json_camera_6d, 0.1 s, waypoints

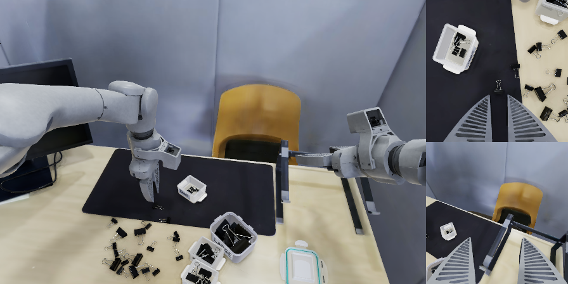R 256 32 757, -28 0 96, 94 -19 27, 88. L -183 158 933, -3 76 65, -24 63 -74, 27. Camera 800, 3 -76 -65
{"right": {"position": [0.256, 0.032, 0.757], "rotation": [-0.188, -0.981, -0.049, 0.942, -0.195, 0.273], "gripper": 0.088}, "left": {"position": [-0.183, 0.158, 0.933], "rotation": [0.969, 0.181, -0.166, -0.244, 0.629, -0.738], "gripper": 0.027}}

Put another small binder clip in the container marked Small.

{"right": {"position": [0.256, 0.031, 0.758], "rotation": [-0.191, -0.980, -0.050, 0.941, -0.198, 0.273], "gripper": 0.090}, "left": {"position": [-0.183, 0.181, 0.951], "rotation": [0.968, 0.184, -0.168, -0.247, 0.627, -0.738], "gripper": 0.028}}
